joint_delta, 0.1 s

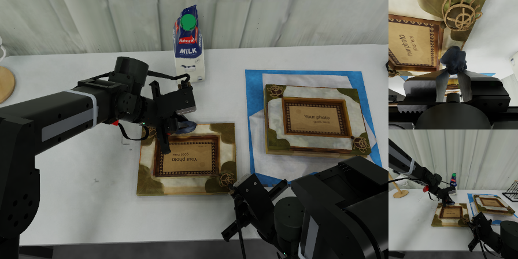R joints 22 139 26 85 -16 -9, 338 -71 29, 68 57 -46, -65 76 -1, 0. L joints -14 141 95 -21 32 59, 483 42 57, 18 -63 -75, 97 21 6, 13. Camera 152 -5 702, 44 3 -90, 3 -100 -2

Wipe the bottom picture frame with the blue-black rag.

R502501496466513500500 L449532527504473448487
